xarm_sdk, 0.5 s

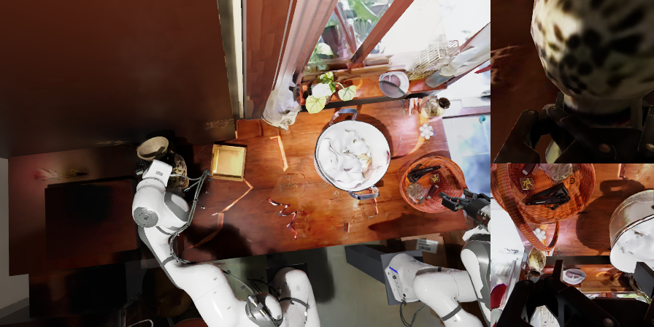R 346 -333 225, 47 3 -88, 1 100 4, 89. L 616 741 259, 66 5 -75, -12 99 -4, 81. Camera 398 443 1401, 13 -2 -99, -12 -99 0
right.set_servo_cartesian([346.0, -332.5, 225.4, 177.6, 28.2, 178.5])
right.set_gripper_position(850)
left.set_servo_cartesian([616.4, 740.6, 258.9, -176.8, 41.7, -170.8])
left.set_gripper_position(774)

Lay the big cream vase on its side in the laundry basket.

left.set_servo_cartesian([621.4, 746.8, 290.7, -179.6, 44.2, -173.6])
left.set_gripper_position(401)
